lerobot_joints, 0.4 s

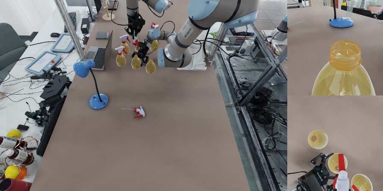R joints 35 -15 81 -116 113 -55, 476 100 306, 0 0 -100, 87 49 0, 17. L joints -18 -156 -57 -58 -63 -143, 476 98 29, 43 73 -53, 86 -51 -1, 87. Camera 368 1117 1009, 3 -58 -82, -100 -3 -1
{"right_j1.pos": 35.2, "right_j2.pos": -15.3, "right_j3.pos": 80.7, "right_j4.pos": -116.3, "right_j5.pos": 113.2, "right_j6.pos": -55.5, "right_grip.pos": 20, "left_j1.pos": -18.0, "left_j2.pos": -156.0, "left_j3.pos": -56.9, "left_j4.pos": -57.6, "left_j5.pos": -62.9, "left_j6.pos": -142.8, "left_grip.pos": 100}

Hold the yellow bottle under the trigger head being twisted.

{"right_j1.pos": 35.1, "right_j2.pos": -15.4, "right_j3.pos": 80.8, "right_j4.pos": -116.2, "right_j5.pos": 113.1, "right_j6.pos": -55.4, "right_grip.pos": 0, "left_j1.pos": -18.0, "left_j2.pos": -156.0, "left_j3.pos": -56.9, "left_j4.pos": -57.6, "left_j5.pos": -62.9, "left_j6.pos": -142.8, "left_grip.pos": 69}
